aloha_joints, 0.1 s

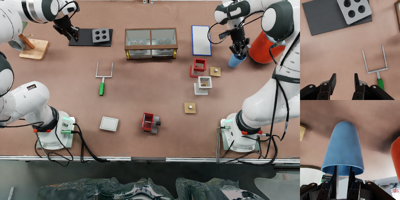R joints 7 29 -2 -110 -18 90 -18, 406 -576 120, -68 -39 -62, 52 -86 -3, 33. L joints 34 -22 -49 -141 -19 123 14, 427 416 241, 0 0 -100, -25 -97 0, 41. Camera -234 -27 1034, 36 1 -93, 1 -100 -1
[0.602, -0.382, -0.853, -2.456, -0.332, 2.151, 0.246, 0.46, 0.120, 0.509, -0.028, -1.918, -0.310, 1.565, -0.313, 0.37]

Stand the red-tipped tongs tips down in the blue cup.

[0.602, -0.382, -0.853, -2.456, -0.332, 2.151, 0.246, 0.45, 0.120, 0.510, -0.028, -1.914, -0.310, 1.562, -0.315, 0.51]
